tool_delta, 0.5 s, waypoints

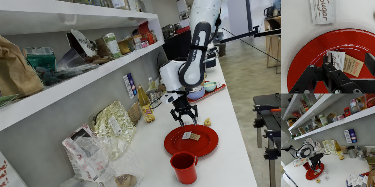R 118 467 734, 9 99 -5, 91 -10 -40, 57. Camera 525, -10 29 95, 95 31 0

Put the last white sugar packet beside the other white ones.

R459483508495501506501
